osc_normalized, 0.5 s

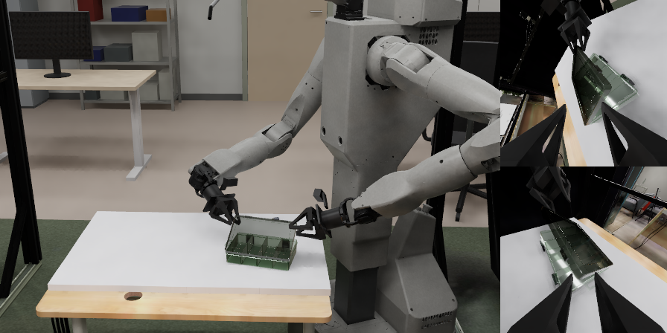R 533 120 92, -26 87 -42, 91 37 19, 34. L 391 276 112, 77 -50 -39, -60 -36 -71, 56. Camera 1061 1694 881, -33 -88 -34, -94 35 0

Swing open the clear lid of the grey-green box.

[0.103, 0.104, 0.172, 0.045, -0.039, 0.019, 0.03, -0.069, 0.023, 0.051, -0.023, -0.025, 0.010, -0.47]
